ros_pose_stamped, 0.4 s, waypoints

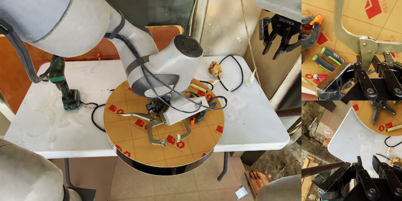R 422 -321 343, -1 0 -100, 73 69 0, 31. L 330 7 131, 21 16 -96, -57 82 1, 32. Camera -116 -4 694, 66 7 -75, 10 -100 -1
right_pose: {position: {x: 0.4218, y: -0.3214, z: 0.3433}, orientation: {x: -0.397, y: -0.918, z: 0.002, w: 0.002}}
right_gripper: {position: 0.0305}
left_pose: {position: {x: 0.3300, y: 0.0068, z: 0.1306}, orientation: {x: -0.294, y: 0.946, z: 0.044, w: 0.126}}
left_gripper: {position: 0.0317}

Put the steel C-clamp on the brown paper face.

right_pose: {position: {x: 0.4219, y: -0.3212, z: 0.3433}, orientation: {x: -0.397, y: -0.918, z: 0.002, w: 0.002}}
left_pose: {position: {x: 0.3286, y: 0.0118, z: 0.1108}, orientation: {x: -0.291, y: 0.946, z: 0.041, w: 0.133}}
left_gripper: {position: 0.0004}
